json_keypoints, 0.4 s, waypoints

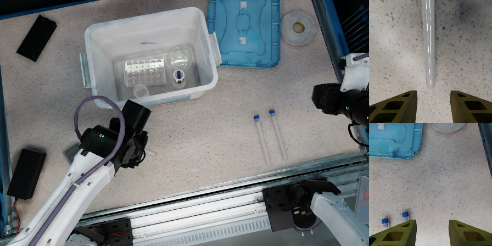R 268 -370 191, 53 -9 -84, -16 -99 1, 26. L 229 137 84, 3 -2 -100, 88 -48 3, 28. Camera 172 13 761, 15 -3 -99, -20 -98 0
{"right": {"points": [204.7, -359.2, 292.0, 272.1, -347.1, 190.7, 264.7, -392.9, 190.9]}, "left": {"points": [226.2, 139.6, 203.8, 250.3, 125.8, 84.7, 208.1, 148.6, 83.1]}}

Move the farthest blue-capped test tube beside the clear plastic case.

{"right": {"points": [210.4, -363.2, 318.3, 291.9, -351.8, 227.9, 285.2, -398.5, 228.2]}, "left": {"points": [228.0, 136.6, 200.8, 248.3, 123.8, 80.8, 206.5, 146.3, 80.7]}}
